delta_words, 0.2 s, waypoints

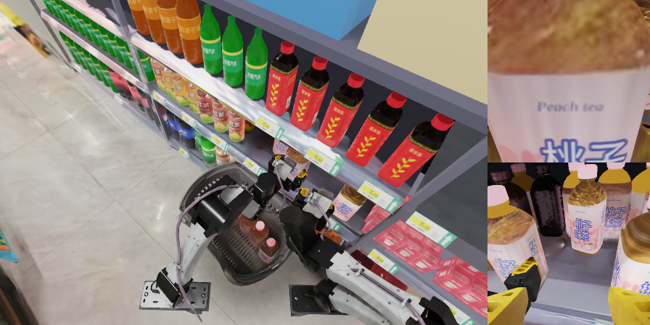R 232 715 351, 46 22 86, 87 7 -48, 56. L 194 798 523, 68 0 73, 73 1 -68, 81. Camera 1405, 1 83 55, 100 -1 0

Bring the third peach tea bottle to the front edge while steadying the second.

R right 12 down 21 away 3 cw 5 tipright 8 close 1 L left 12 up 10 near 5 cw 17 tipright 1 close 10
